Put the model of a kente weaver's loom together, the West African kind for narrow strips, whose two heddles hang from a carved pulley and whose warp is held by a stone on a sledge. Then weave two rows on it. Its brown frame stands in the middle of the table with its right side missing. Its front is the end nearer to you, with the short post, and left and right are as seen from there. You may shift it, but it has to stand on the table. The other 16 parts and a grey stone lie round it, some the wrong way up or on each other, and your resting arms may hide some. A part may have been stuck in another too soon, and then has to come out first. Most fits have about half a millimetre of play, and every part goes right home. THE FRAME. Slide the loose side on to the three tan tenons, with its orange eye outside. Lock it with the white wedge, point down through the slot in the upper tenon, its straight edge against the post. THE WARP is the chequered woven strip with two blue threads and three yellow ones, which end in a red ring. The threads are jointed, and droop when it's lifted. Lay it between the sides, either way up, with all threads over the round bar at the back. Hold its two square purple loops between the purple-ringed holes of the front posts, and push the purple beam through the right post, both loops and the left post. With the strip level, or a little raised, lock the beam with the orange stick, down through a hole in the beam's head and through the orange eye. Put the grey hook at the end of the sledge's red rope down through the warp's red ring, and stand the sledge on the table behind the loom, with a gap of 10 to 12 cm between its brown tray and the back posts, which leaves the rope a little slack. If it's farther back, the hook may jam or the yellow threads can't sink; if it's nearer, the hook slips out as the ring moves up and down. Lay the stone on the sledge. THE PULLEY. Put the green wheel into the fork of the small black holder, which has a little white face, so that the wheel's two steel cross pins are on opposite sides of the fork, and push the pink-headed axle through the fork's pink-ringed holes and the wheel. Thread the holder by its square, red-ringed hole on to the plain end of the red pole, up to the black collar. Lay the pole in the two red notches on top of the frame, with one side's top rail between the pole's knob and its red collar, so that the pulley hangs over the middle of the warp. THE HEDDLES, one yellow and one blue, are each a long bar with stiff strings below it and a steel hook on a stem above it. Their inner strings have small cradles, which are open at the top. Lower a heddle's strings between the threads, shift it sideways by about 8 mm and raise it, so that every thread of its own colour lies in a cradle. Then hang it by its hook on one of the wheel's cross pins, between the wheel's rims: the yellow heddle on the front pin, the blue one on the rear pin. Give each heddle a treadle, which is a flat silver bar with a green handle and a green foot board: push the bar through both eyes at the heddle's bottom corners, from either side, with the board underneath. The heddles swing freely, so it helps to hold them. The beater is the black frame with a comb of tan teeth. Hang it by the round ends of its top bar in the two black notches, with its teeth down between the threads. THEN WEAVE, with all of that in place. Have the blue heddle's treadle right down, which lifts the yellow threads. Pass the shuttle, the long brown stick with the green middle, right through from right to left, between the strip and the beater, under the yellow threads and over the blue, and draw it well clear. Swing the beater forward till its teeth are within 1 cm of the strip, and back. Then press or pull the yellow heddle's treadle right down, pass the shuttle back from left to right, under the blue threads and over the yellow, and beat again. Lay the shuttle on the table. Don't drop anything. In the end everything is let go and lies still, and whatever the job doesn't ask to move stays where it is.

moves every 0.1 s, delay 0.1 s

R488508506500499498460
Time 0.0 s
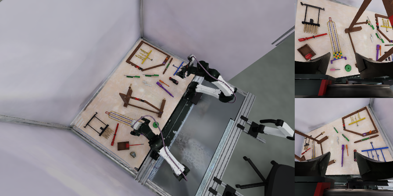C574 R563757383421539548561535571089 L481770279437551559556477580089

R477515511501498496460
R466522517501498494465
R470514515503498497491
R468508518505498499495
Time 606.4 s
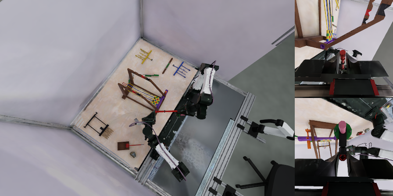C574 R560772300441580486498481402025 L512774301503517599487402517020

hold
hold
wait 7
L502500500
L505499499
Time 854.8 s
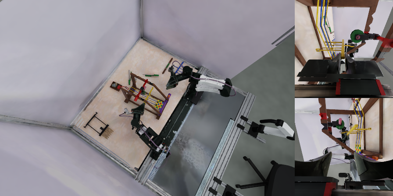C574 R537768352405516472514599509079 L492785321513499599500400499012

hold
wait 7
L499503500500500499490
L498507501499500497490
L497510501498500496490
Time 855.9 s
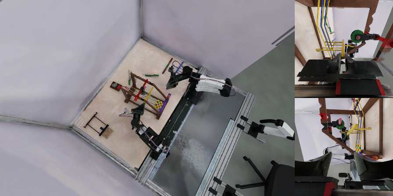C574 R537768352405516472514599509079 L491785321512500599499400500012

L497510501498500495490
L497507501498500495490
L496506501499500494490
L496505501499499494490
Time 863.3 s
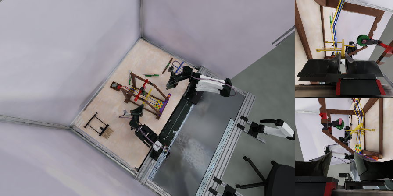C574 R537768352405516472514599509079 L489793320512504599487401505012

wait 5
L501497500501500501490
L501494500501500502490
L501491499502500503490
L501489499502500504490
L502489499502500504490
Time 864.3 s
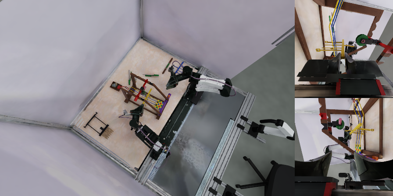C574 R537768352405516472514599509079 L489791320512503599488401504012

L502491500501500503490
L502491500501500503490
L502490500501500504490
L502493500501500503490
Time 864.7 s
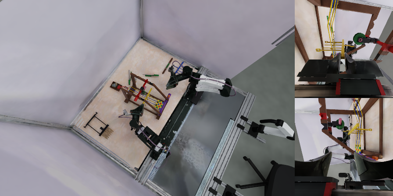C574 R537768352405516472514599509079 L489788320512502599491400503012

L501496500
hold
hold
hold
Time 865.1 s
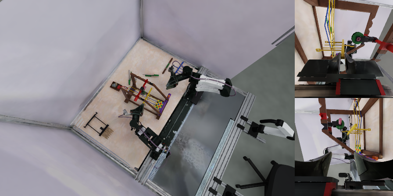C574 R537768352405516472514599509079 L489786319512501599493400502012

hold
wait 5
L500497501500500502490
L499494502501500503490
L498490502501500504490
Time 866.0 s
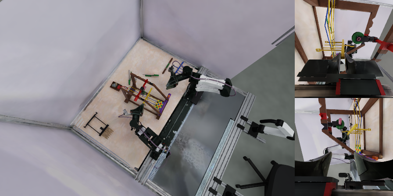C574 R537768352405516472514599509079 L489786319512502599494400502012

L497487503501500505490
L496484504501500506490
L496483504501501506490
L495486504501500505490
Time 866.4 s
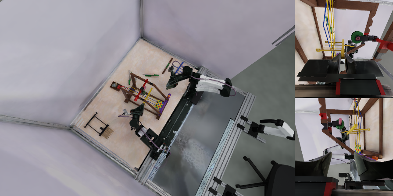C574 R537768352405516472514599509079 L490785319512502599497400503012

L495489504502500504490
L495491504502500503490
L494492504502499503490
L494492504502499503490
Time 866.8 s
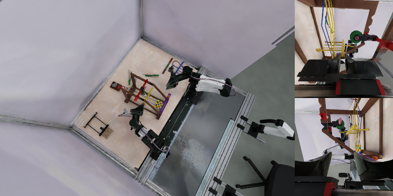C574 R537768352405516472514599509079 L490783320513503599499400503012

L494492504502499503490
L494492504502499502490
L494491504502499502490
L495492503502499502490
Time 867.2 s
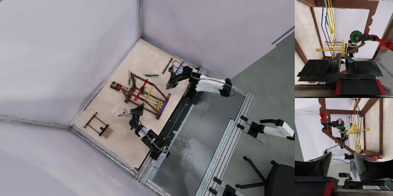C574 R537768352405516472514599509079 L490783320513503599499400503012

L495492503
L495492503
L495492503
L495492503
L495492503
L496493502
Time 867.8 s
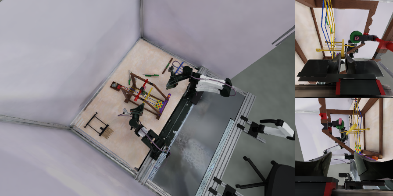C574 R537768352405516472514599509079 L490783320513503599500400503012

L497495501
L498497500
L498497500
L498497500
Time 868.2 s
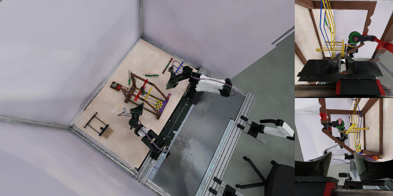C574 R537768352405516472514599509079 L489782320513502599501400502012

L499497500
L499497500
L499497500
L499497500
L499497500
L499497500
L499498500
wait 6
L499499501
L498499501
L497498502
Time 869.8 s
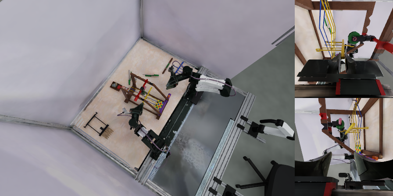C574 R537768352405516472514599509079 L489782320513502599501400502012

L496498502
L496499502
L496501502
L497502501
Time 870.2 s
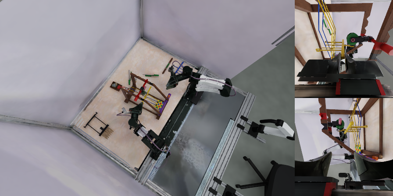C574 R537768352405516472514599509079 L487780321512500599503400500012

L499503501
L500505500
L500505500
L500505500
L500505500
L500505500
L500505500
L500504500
L500504500
L500504500
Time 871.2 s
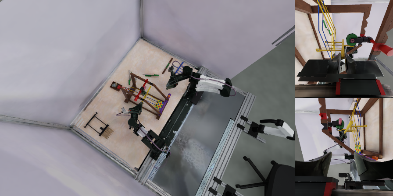C574 R537768352405516472514599509079 L487780321512501599503400500012

L500504500
L500504500
L500504500
L500504500
L500504500
L500504500
L500504500
L500504500
L500503500
L501503500
hold
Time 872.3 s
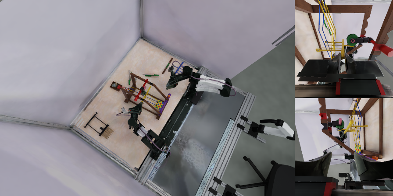C574 R537768352405516472514599509079 L487780321512501599502400501012

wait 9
L500501500
L498501501
L497502502
L497501502
L496499502
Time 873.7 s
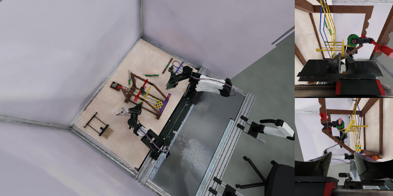C574 R537768352405516472514599509079 L486781321512502599500400502012

L496497503
L496496502
L496495502
L498495501
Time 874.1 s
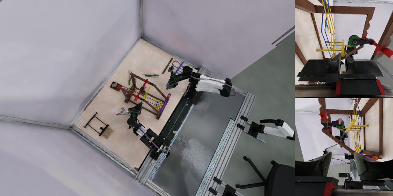C574 R537768352405516472514599509079 L486782322512503599500400503012

L498495501
L498495501
L498495501
L498495501
L498495501
L498495501
L498495501
L499496501
L500498500
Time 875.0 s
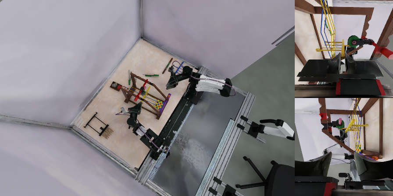C574 R537768352405516472514599509079 L485781322512502599500400502012

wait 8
L500501500
L501504500
L501506500
L501508500
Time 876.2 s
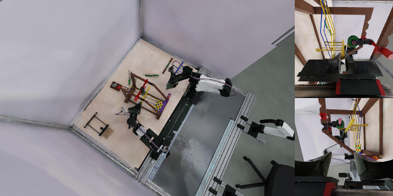C574 R537768352405516472514599509079 L485781322512502599501400502012

L501509499
L501510499
L501510499
L501511499
